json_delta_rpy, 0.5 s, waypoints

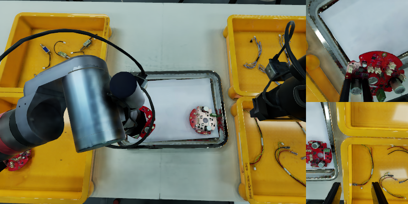R 238 -271 138, -1 0 -100, 4 -100 0, 47. L 219 87 113, 10 -5 -99, -43 -90 0, 15. Camera 125 11 589, 29 1 -96, 2 -100 -1

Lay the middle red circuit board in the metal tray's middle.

{"right": {"rotation": {"roll": 0.1, "pitch": 0.0, "yaw": 0.0}}, "left": {"position": {"x": 20.4, "y": -99.3, "z": -65.6}, "rotation": {"roll": -0.2, "pitch": -0.1, "yaw": -0.1}, "grip": 0.00}}
